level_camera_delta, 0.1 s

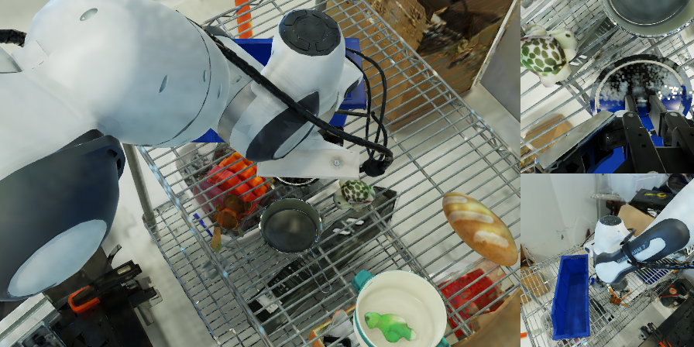R 57 873 543, 0 99 14, -100 -1 2, 18. Camera 931, 0 86 51, 100 0 0

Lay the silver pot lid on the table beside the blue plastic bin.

R501502500500500500482
